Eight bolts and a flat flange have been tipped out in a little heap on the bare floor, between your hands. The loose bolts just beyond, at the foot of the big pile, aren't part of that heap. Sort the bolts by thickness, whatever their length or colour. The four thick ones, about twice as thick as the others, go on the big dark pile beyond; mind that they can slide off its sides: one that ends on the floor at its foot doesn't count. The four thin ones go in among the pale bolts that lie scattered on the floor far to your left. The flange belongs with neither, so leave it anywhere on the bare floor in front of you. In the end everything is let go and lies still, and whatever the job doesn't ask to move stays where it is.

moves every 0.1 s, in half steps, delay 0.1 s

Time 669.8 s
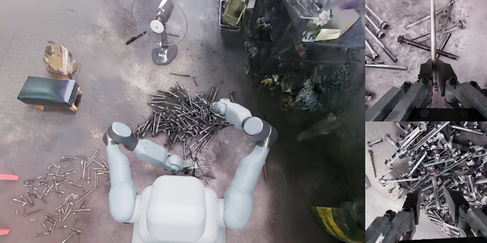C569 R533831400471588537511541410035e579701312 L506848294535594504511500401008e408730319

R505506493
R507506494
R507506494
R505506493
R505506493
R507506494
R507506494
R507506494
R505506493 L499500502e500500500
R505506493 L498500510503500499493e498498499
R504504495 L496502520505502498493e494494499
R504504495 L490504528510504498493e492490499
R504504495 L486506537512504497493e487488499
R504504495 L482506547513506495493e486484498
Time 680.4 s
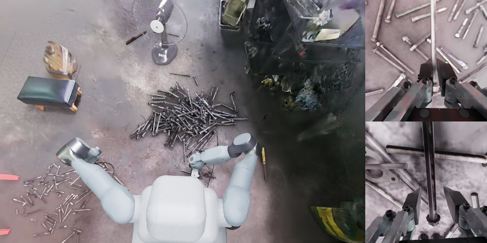C569 R514882298500600500403500524035e577742307 L312866292451585479429476566008e369716295

R498520504 L469554517492518494492
R499516502 L473542512493514497492
R499512502 L472540509493514497492
R497512501 L471554516490520493492e517572496
R497514501 L475560511493514497492e517580490
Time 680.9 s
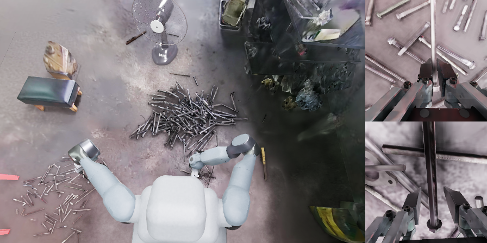C569 R514886299500600500403500524035e576745307 L305877295452585479438484576008e374729297

R500514500 L484556506
R500514500 L498544505
R499514502 L500534504
R497510501500498500465 L501518503500500500514
R499504502500498500465 L504508502501500498514
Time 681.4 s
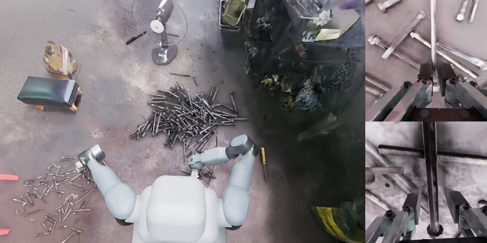C569 R514889298500600500403500524035e575746307 L302887296452585479441486579008e377743295

R499500502500498500475 L504502502501498498512
R499500502500498500485 L504502502
R499500502500498500485 L504502502
R499500502500500500484 L504502500
L505502498
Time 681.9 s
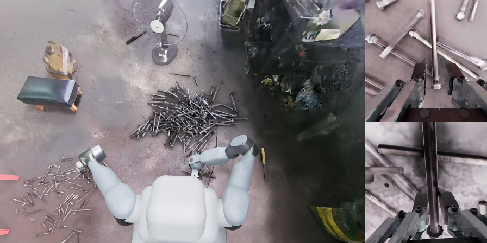C569 R514889298500600500403500523016e575746307 L302888296452585479440486579021e377743295

R499482502 L518480504
R498462504 L529458508
R500438511 L531454509506494501507
R496426518 L530464500512486499507
R495432522 L527474494510484498505
R493432521 L523474497512484499500
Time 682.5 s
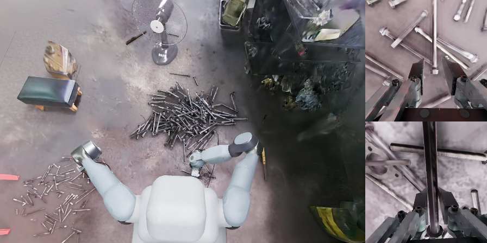C569 R514878300501600500403501523016e579739308 L307880298453586481436481574026e373732296

R496428518 L527474499515484500500
R495422522 L527472494517480501500
R494448515 L526484496510488498500
R494448515 L524484500512488499500
R498436514 L524476500515484500500
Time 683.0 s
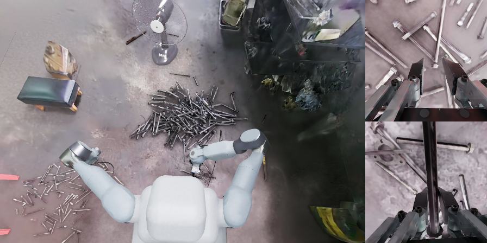C569 R514863303501600500403501523016e583728309 L311873297454588485427473563027e368722292

R496420524 L528472495515480500500
R495448517 L524484500509488500500
R496456514 L528478501513484499500
R500452511 L533464499522474501500
R496462514 L541456496526470501500e467450442
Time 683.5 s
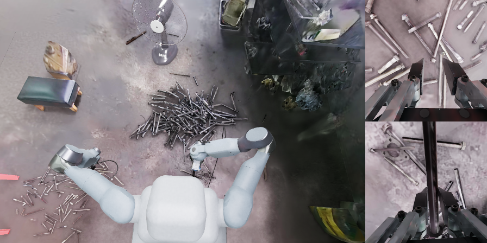C569 R514850306501600499403501524016e586720308 L315867297454588489419464546027e362714284

R494482508 L546456499527472499500e469454436
R497496501 L545458498525474498500
R499496502 L539464495522474499500
R498496504 L530474500516482498500
R498498504 L528478501513486499500
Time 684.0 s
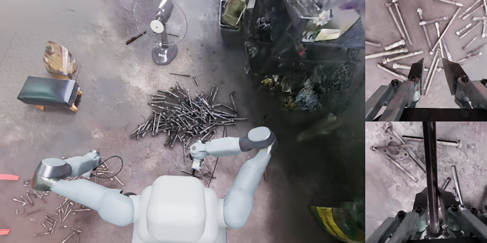C569 R514847307500600500403500523016e587717308 L323856295455589497412456517027e354705267

R498498504 L522478501513486501500
R498498504 L522484499512488499500e486502448
R498498504 L518486499509492500500e491498466
R498498504 L516488498507492499500
R498498504 L512492503505496498500
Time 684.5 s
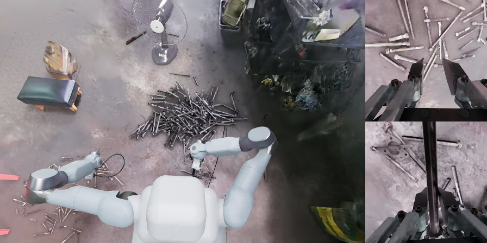C569 R514847307500600500403500523016e587717308 L327852295454589500411454504027e351704256

L507492503504496500500
L508490501506494501500
L511488500506492501500e510474526
L509490500504496500500e511474533
L504494500
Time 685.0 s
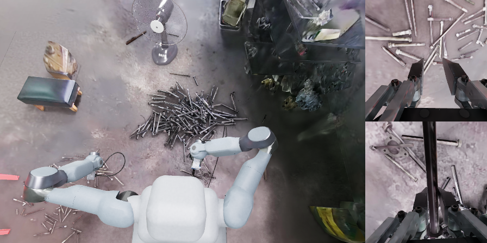C569 R514847307500600500403500523016e587717308 L329849296454589502411454496027e352701258

L503502493
hold
hold
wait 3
R495500511502502501490e497502501
R480504546505514504490e494508504
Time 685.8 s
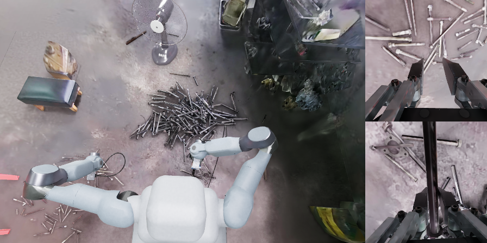C569 R514847308500600500403500523016e587718308 L329849295454589502411455496027e352699260

R461510594511528509490e489520506
R448512643517542516490e484530506
R447508675518552519490e482536507
R455500701520562520490e478542506
R467494715521566522490e476546505
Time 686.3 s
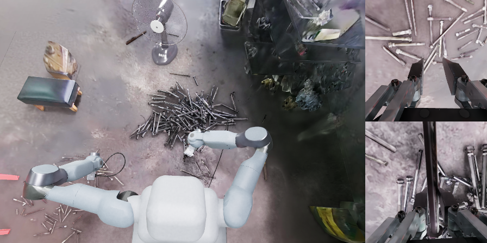C569 R504848332492599510413488548016e584722309 L329849295454589502411455496027e352699260

R487490713521568522490e477548503
R512488700519568521490e478546501
R528488674515564520490e480542500
R543492641511556516490e483536499
R540496603509542510490e486528498
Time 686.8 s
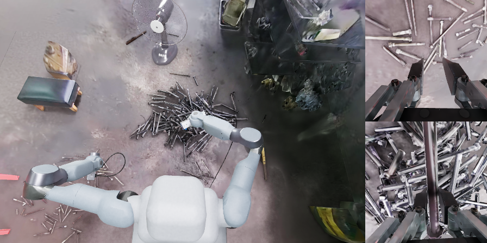C569 R503845385486593533461464585016e579733310 L329849295454589502411455496027e352699260

R530500561506526507490e492518499
R511502525503510503490e496508498
R502502505
hold
hold
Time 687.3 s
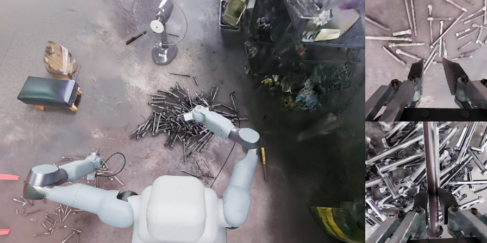C569 R508845396488592538476460589016e577737310 L329849295454589502411455496027e352699260

hold
L504500502e499500502
L508500508501496498500e501498507
L515498515502494495500e506494516
L523498528505492493500e508490526
L531500538508490492500e513488534
L547502547509490489500e516488542
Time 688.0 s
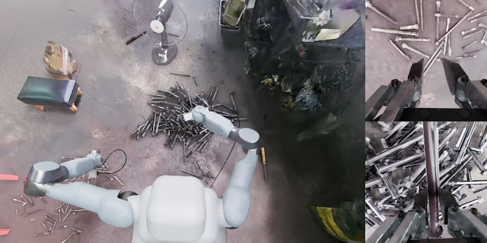C569 R508845396488592538476460588016e577737310 L333849298458591502410458492027e353698263

L559504554509488484500e520488548
L575508564511486481500e525490557
L590512573513486480500e531494564
L608518576512486477500e535502570
L629524574511486474500e539508574
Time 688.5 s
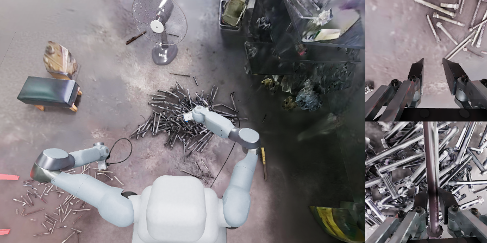C569 R508845396488592538476460588016e577737310 L353851314474596508406476475027e360695278

L648528576512484473500e547516577
L668532570510482472500e550524579
L685538562509482469500e556534577
L700540551508480466500e560544577
L710542534505478465500e564552572
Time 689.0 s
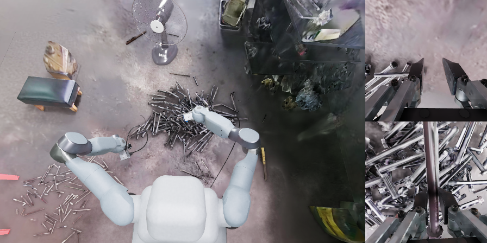C569 R508845396488592538476460588016e577737310 L395858333498599515410504457027e373701297

L721542519500478465500e569560567
L725540501497476466500e572570560
L727538482495474467500e575574553
L723534460490474467500e577580545
L715530444487472470500e576584536
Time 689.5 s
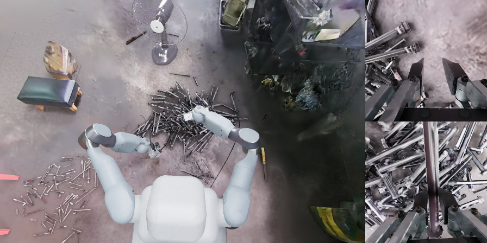C569 R508845396488592538476460588016e577737310 L451868334524596517428529437027e391716312

L703524430483472473500e575584524
L694516417482472477500e573584517
L678510408478472480500e571582507
L666504401475474482500e567578501
L647498399476476485500e563574495
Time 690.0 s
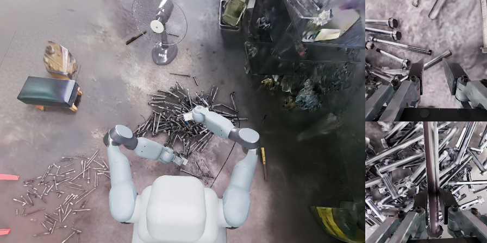C569 R508845396488592538476460588016e577737310 L499872315539591511454530417027e409736318

L631492400477480488500e559566491
L613490401475482491500e554560487
L596486411479484493500e548552486
L579484425483486495500e539544486
L561486437484490497500e530534487
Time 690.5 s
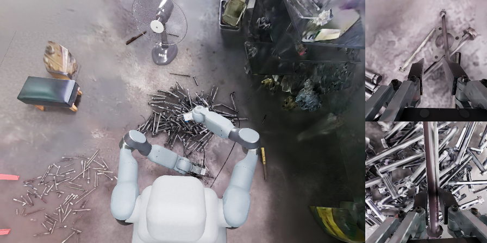C569 R508845396488592538476460588016e577737310 L529869292546589500471515405027e423751316

L545488452486494498500e522524490
L524494476492496499500e511514494
L508500492e503506497
hold
hold
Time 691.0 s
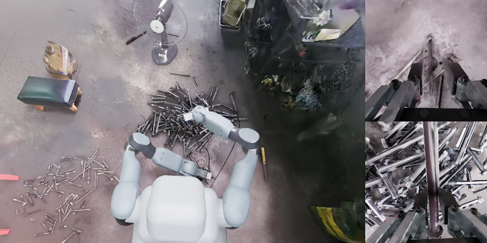C569 R508845396488592538476460588016e577737310 L536867283547588495475508404027e428756314

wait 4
R494512508 L509522500
R488524517 L521542498
R488532521 L528560497
R494534524 L528568497
R498534519 L524562500
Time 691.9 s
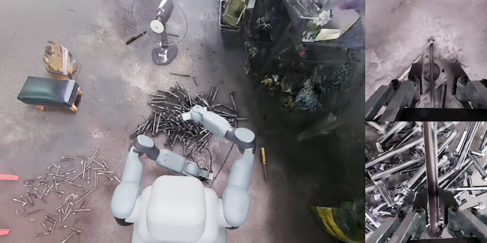C569 R505849398487591538476460588016e572740311 L541875283547588495475508403027e433760311

R498532514 L521554498
R503532508 L518544499e517536472
R505532504 L514540498e510536472
R506528501 L512530499
R506522501 L511520500
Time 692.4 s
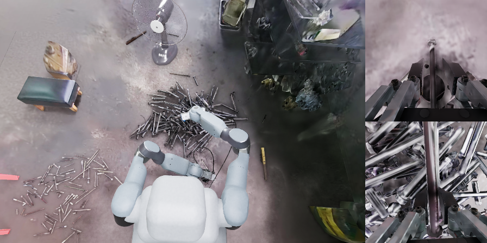C569 R503855401487591539476459588016e567744311 L546886283547588495475508403027e439768306

R504516500 L511516500
R506516501 L509518500e500522480
R504512500498500499514 L503512497500500500473e495520482
R504506500498500499514 L499504497500498500473
R504502500500500500512 L497500501500500500482
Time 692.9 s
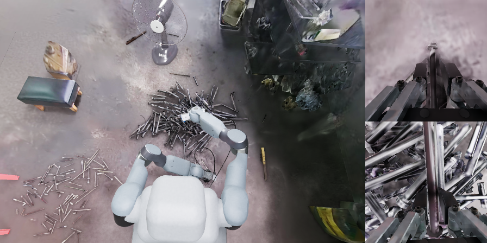C569 R504859401488591538476460588020e565746311 L548890282547588496476508403013e441772302

R505502498500500500505 L500500500500500500492
R505502498 L501500498500500500492
R507504499 L500500500500500500492
R507504499
R511484490 L498482499
R514466482 L497466501
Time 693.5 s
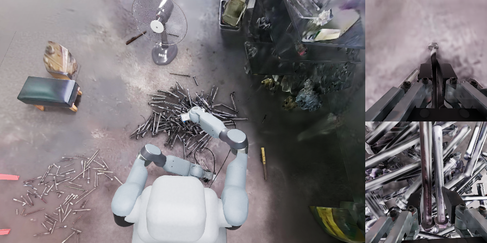C569 R503859401487591539476459588029e566745311 L548890283547588496476508403008e440772302

R524448480498500499507 L483442504
R529444478498500499507 L469428506
R547434477500500500505 L456416507
R559430476 L456404507
R564430478 L453400508
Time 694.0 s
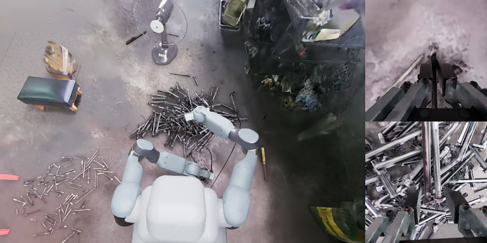C569 R511845396488591539476459588035e578737309 L540876284546589496476508403008e430765308

R560432478 L454400506
R541452481 L462416503
R525472487 L473436501e478436530
R514488489 L482454501e494436533
R517490492 L482466505
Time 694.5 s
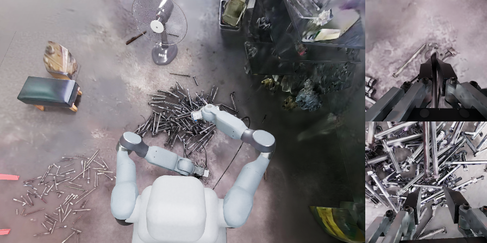C569 R521833393488591539476459588035e590729304 L531858286547588496477507403008e417753313

R516492494 L485472500
R511498494 L485478500e501458518
R507502494 L489482500e511454520
R507504494 L490484502
R506504496 L491486500
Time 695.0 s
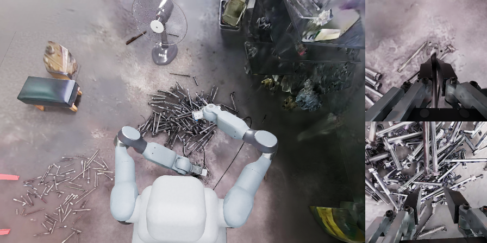C569 R523831393488591539476459588035e592728303 L527851287547588496476508403008e417742318

R506504496 L492486499e506466511
R506504496 L491486500e511460516
R506504496 L493488501
R506504496 L496494498
R506504496 L500498496
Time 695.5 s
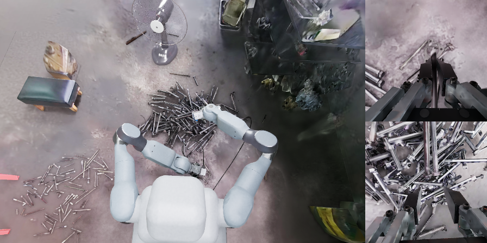C569 R523831393488591539476459588035e592728303 L525848287547588496476509403008e418736320

R505502498
R505502498
R503502499
R503502499
hold
hold
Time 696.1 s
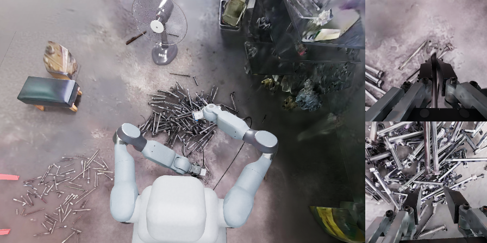C569 R523831392488591539476459588035e592728303 L525848287547588496476508403008e418736320

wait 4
L498500505e497496501
L493504516503502499492e493492501
L481508533508504497492e487486501
L468514552512506499492e478478499
L456518566515508500492e474474499
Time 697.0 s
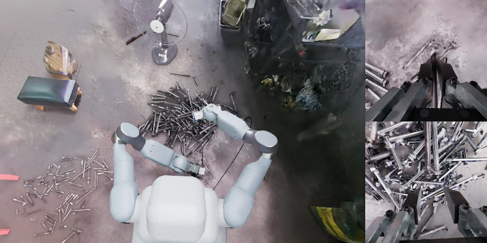C569 R523831392488591539476460588035e592728303 L524848291549587498474512404008e416733321

L446518579520508500492e468468499
L432518584520512500492e462462496
L419518585522516501492e457456494
L402518588523518503492e454452491
L386518581521522507492e449450486
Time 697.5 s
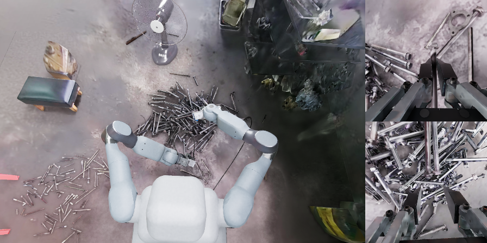C569 R523831392488591539476460588035e592728303 L509852309551586507463529412008e407725320

L371518574519526511492e446448483
L355516567519530513492e446446478
L338516555517532516492e444446473
L319518543513532521492e444446469
L305516526508534526492e445448465
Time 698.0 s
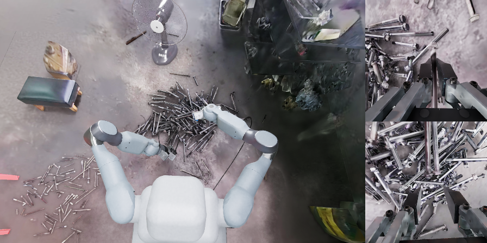C569 R523831392488591539476460588035e592728303 L475855324545589507437537432008e394712314

L290512510504534530492e445450461
L279508496501534533492e445454456
L272504482496532533492e447458452
L265500468493530536492e449464451
L264494455490530537492e452468450
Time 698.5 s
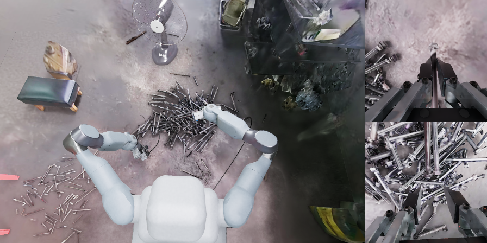C569 R523831392488591539476460588035e592728303 L423858322521598496411518458008e380700304

L269484444486528537492e455472449
L276476438484526537492e459476449
L288470435484524537492e463480451
L303466431483522534492e466486452
L321464430482518531492e469490456
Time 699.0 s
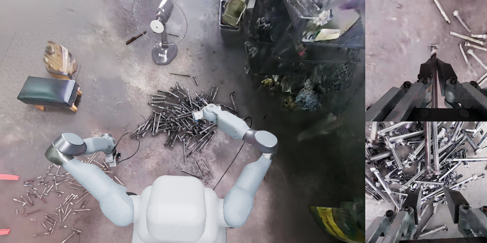C569 R523831392488591539476460588035e592728303 L368853306487597481403484483008e370694292

L341462434481516529492e474494460
L365464440482514525492e478496466
L387466450487512520492e481496470
L409472458488510517492e484498476
L434478471492506514492e490500483
